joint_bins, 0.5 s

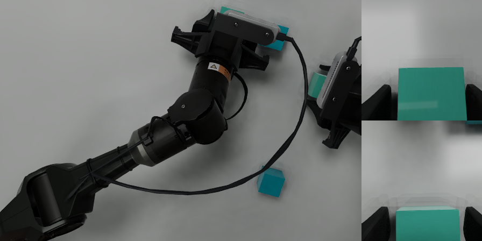R joints -3 92 -94 36 61 -105, 434 -220 351, 56 49 -67, 79 -9 60, 59. L joints -50 127 -137 59 59 -55, 496 -35 389, 94 -2 -33, -5 -100 -7, 57. Camera 118 -44 930, 32 8 -95, 24 -97 0

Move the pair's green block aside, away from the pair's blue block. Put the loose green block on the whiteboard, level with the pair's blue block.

135 122 97 119 148 147 165 116 80 180 140 137 116 147
